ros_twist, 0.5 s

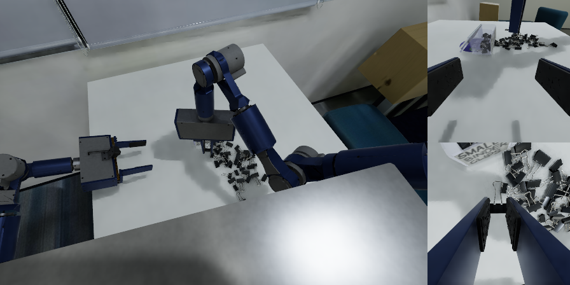R 440 -75 82, 2 -1 -100, -29 -96 0, 17. L 464 124 85, 11 -93 -35, -99 -12 0, 86. Base. Head -14 58. Camera 117 -14 655, 51 -13 -85, -25 -97 0

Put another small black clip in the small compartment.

right_twist: {linear: {x: 0.054, y: -0.008, z: 0.001}, angular: {x: -0.03, y: -0.08, z: 0.19}}
right_gripper: {position: 0.004}
left_twist: {linear: {x: 0.000, y: 0.000, z: 0.000}, angular: {x: 0.00, y: 0.00, z: 0.00}}
left_gripper: {position: 0.086}
cmd_vel: {linear: {x: 0.000, y: 0.000}, angular: {z: 0.000}}
head: {pan: 0.00, tilt: 0.00}
